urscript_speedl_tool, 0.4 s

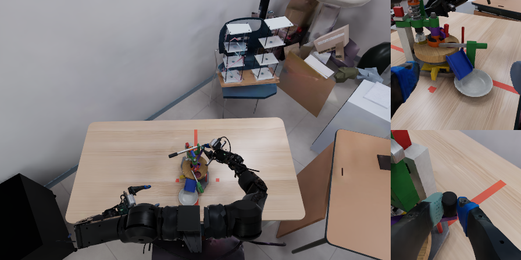R 18 1086 554, -74 32 58, 62 1 78, 14. L -209 1037 290, 87 4 49, 49 1 -87, 83. Camera 1224, -2 86 52, 100 2 0

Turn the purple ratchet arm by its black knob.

speedl(in_tool([0.008, -0.007, 0.022, 0.00, 0.00, 0.00]), a=5) # right
rq_move(255) # right
speedl(in_tool([0.000, 0.000, 0.000, 0.00, 0.00, 0.00]), a=5) # left
rq_move(24) # left
